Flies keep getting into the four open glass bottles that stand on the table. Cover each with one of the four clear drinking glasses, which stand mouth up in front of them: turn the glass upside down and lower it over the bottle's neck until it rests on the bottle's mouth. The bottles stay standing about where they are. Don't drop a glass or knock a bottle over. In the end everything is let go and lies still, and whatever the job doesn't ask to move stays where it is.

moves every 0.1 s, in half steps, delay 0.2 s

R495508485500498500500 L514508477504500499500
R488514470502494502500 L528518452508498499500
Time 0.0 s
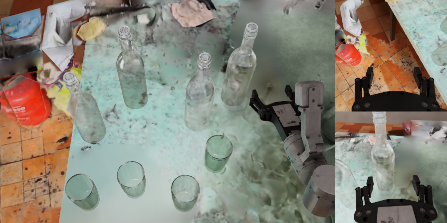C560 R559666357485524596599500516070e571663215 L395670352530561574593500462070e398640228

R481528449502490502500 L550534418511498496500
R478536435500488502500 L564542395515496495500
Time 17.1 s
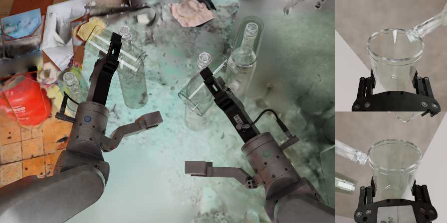C560 R523633346456495589447421469057e614632238 L474631363510494599441580510056e403627253

R493460562541516436490 L511462563511476575490
R493474560536516441490 L511474563509476572490
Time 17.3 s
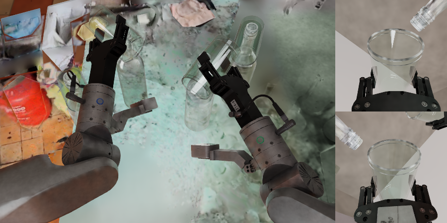C560 R523626353459490591424449460057e612629245 L475625372502490599415553507056e408620263

R491492552530514450490 L510490553505478560490
R494500546523512459490 L510498545503482548490
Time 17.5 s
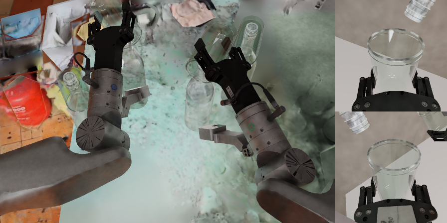C560 R522624358461488591415467459057e611628249 L475623376498487599406534502056e412617267

R494506534515508473490 L508502531502488534490
R494502523511506482490 L506502523502490524490
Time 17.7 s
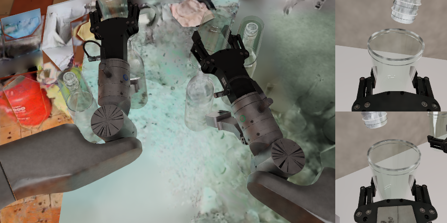C560 R522624363463485592409487461057e608627253 L476623381493485599401514495056e417615271

R496500513506504491490 L502500512502494512490
R499496504 L503498504
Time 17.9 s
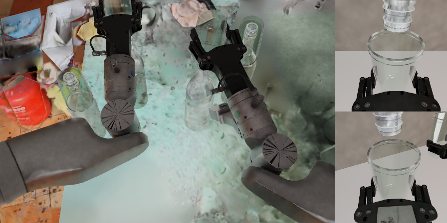C560 R521626367465484592407499464057e606627255 L477623385490483598400501490056e421614274

R500494500 L498496500
R500492500 L500496500
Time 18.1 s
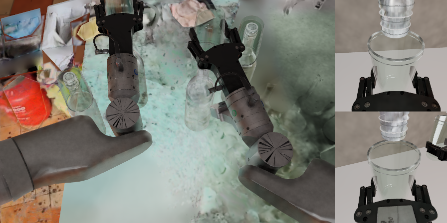C560 R521626367465484592407500464057e605627256 L477624385490483598401500490056e423614274

R500494500 L500496500
R500494500 L500496500
R500494500
R500496500
R500496500
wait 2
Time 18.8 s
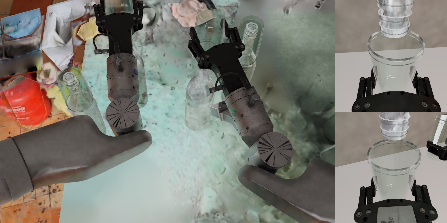C560 R521625367465484592406500465057e605628256 L477623385490483598401500490056e423614274

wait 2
R497520505 L501514496
R496542509 L505530493
R497578507 L503568495
R498596502 L502592498
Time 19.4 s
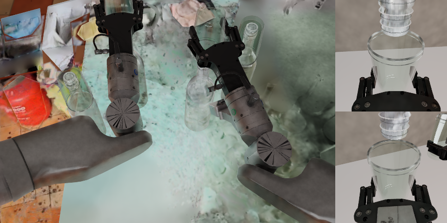C560 R521627368465482592406500465057e604629256 L477625385490482598401500490056e423615274

R498602500 L500602498
R500598498 L500598498
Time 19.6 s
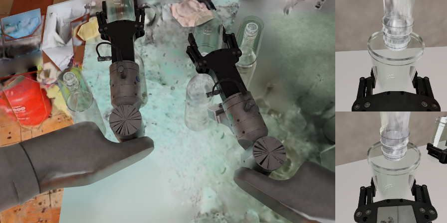C560 R521633368465482592406500465057e602631256 L477630385490482598401501490056e425618274

R500580498 L500580498
R500566498 L500564498
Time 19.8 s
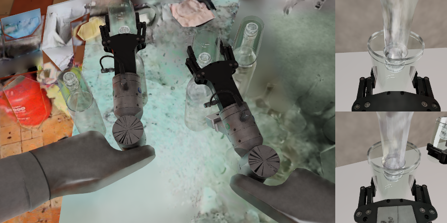C560 R520644368465482592406500465057e599634255 L477641385490482598401501490056e428623272

R500546498e489502508 L502542500
R500536498e494496509 L500534500
